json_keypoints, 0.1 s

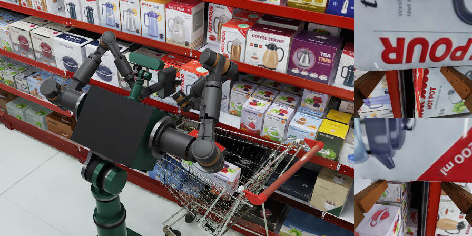R 694 -72 254, 97 21 -12, 12 0 99, 72. L 694 93 254, 99 -7 -11, -11 0 -99, 72. Base. Head 0 30. Camera -827 -906 1237, 69 46 -56, 55 -83 0
{"right": {"points": [577.2, -98.2, 268.1, 688.1, -72.4, 208.5, 699.0, -72.3, 299.8]}, "left": {"points": [575.2, 100.9, 267.2, 689.0, 92.6, 207.9, 699.4, 92.6, 299.3]}, "base": [0.0, 0.0, 0.000], "head": [0.000, 0.522]}

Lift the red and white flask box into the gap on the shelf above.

{"right": {"points": [576.6, -94.1, 309.3, 686.9, -68.3, 248.7, 698.7, -68.2, 339.8]}, "left": {"points": [575.0, 105.1, 308.4, 688.2, 96.8, 248.6, 699.4, 96.6, 338.8]}, "base": [-0.2, 0.1, 0.000], "head": [0.000, 0.524]}
